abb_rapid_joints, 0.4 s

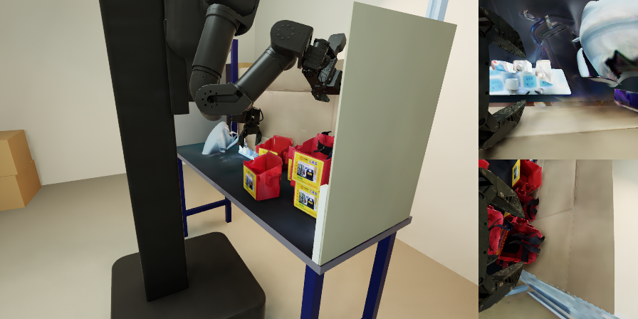R joints 18 -9 -26 -154 16 71 58, 381 -319 385, 78 25 -57, 31 -95 0, 95. L joints -7 17 -4 -77 97 -9 77, 377 378 41, 1 20 -98, 99 10 3, 93. Camera -312 -961 489, 40 86 -32, 91 -42 0
T_ROB_R: MoveAbsJ [18.4,-8.5,-26.5,-154.1,15.8,71.5,57.8], vmax, fine, tool0;
T_ROB_R: g_MoveTo 94.6;
T_ROB_L: MoveAbsJ [-6.6,16.7,-4.1,-76.5,97.0,-8.7,77.2], vmax, fine, tool0;
T_ROB_L: g_MoveTo 92.5;

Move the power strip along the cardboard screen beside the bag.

T_ROB_L: MoveAbsJ [3.7,20.7,-2.0,-99.5,98.1,-11.9,85.0], vmax, fine, tool0;
T_ROB_L: g_MoveTo 92.0;
